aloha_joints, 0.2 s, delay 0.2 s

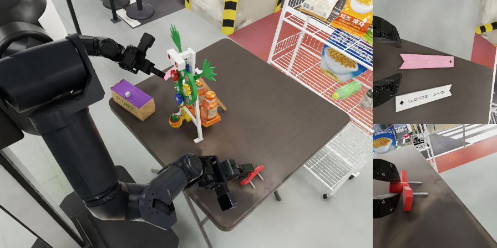R joints -1 -31 31 -76 -153 -27 5, 479 -375 -130, 77 -18 -61, -52 37 -77, 21. L joints -15 28 -34 -76 61 24 36, 527 263 -111, 63 12 -77, 20 -98 1, 56. Camera -38 -644 820, 39 49 -78, 78 -63 0
[-0.253, 0.491, -0.594, -1.332, 1.067, 0.411, 0.637, 0.60, -0.011, -0.537, 0.535, -1.335, -2.675, -0.469, 0.092, 0.22]

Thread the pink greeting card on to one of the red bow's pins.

[-0.292, 0.459, -0.606, -1.240, 1.041, 0.390, 0.593, 0.60, -0.011, -0.536, 0.537, -1.337, -2.674, -0.472, 0.093, 0.00]
